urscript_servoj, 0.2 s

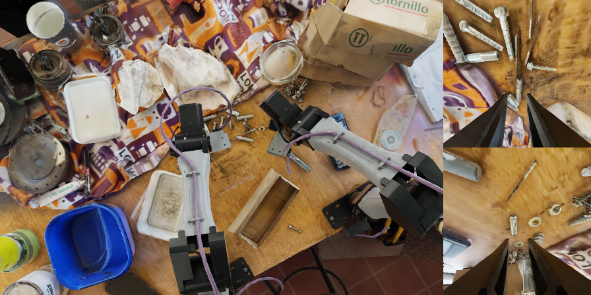R joints 16 100 55 -39 10 -116, 304 -172 40, 15 -14 -98, 75 66 2, 29. L joints -22 121 83 -51 -7 78, 369 98 33, 6 10 -99, -98 19 -4, 28. Camera 302 45 948, 3 -2 -100, -51 -86 0
servoj([0.2765, 1.7444, 0.9650, -0.6812, 0.1750, -2.0160]) # right
rq_move(172) # right
servoj([-0.3925, 2.1033, 1.4528, -0.8987, -0.1208, 1.3646]) # left
rq_move(174) # left

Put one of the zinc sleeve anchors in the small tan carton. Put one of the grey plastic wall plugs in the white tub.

servoj([0.2795, 1.7530, 0.9560, -0.6967, 0.1777, -2.0304]) # right
rq_move(174) # right
servoj([-0.3915, 2.0982, 1.4488, -0.9097, -0.1189, 1.3691]) # left
rq_move(176) # left
